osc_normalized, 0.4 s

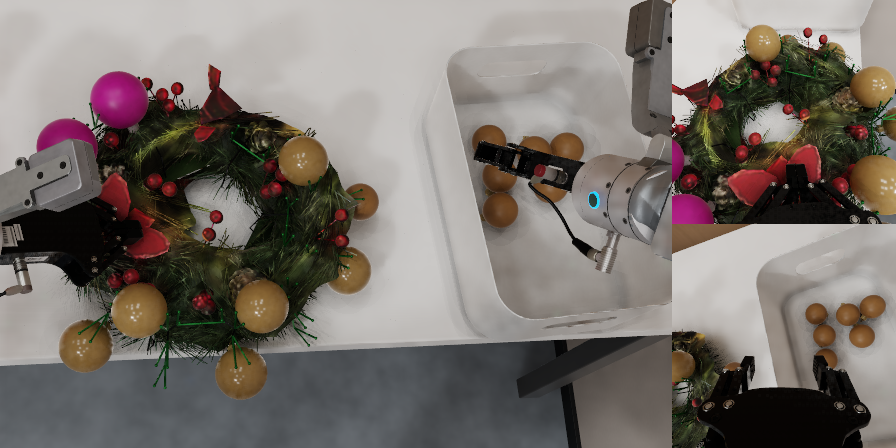R 625 -317 162, 54 14 -83, -14 -96 -25, 57. L 584 33 91, 23 -79 -57, -97 -25 -3, 1. Camera 294 -4 855, 36 -18 -92, -7 -98 17

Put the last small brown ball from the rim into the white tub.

[-0.049, 0.405, -0.106, 0.265, 0.152, -0.578, -0.62, 0.002, 0.002, 0.002, 0.000, 0.005, 0.007, 0.97]
